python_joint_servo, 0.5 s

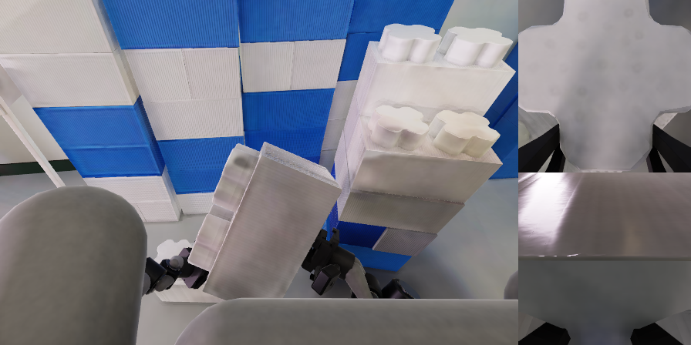R joints 34 34 -9 -120 -42 -53 -8, 347 1 532, 44 88 17, 45 -39 81, 25. L joints 1 39 -28 -70 7 5 -30, 410 232 216, 34 -44 -83, -73 -68 7, 59. Torso joints 277. Base. Camera 63 62 1013, 70 0 -72, 1 -100 0
right.servo_j([0.600, 0.587, -0.154, -2.092, -0.739, -0.928, -0.146])
right.gripper.move(0.025)
left.servo_j([0.018, 0.679, -0.495, -1.221, 0.119, 0.095, -0.523])
left.gripper.move(0.059)
torso.move(0.277)
base.move(0.000, 0.000, 0.000)

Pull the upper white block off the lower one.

right.servo_j([0.626, 0.599, -0.100, -2.193, -0.804, -0.897, -0.146])
right.gripper.move(0.000)
left.servo_j([0.015, 0.511, -0.455, -1.040, -0.056, 0.030, -0.481])
left.gripper.move(0.018)
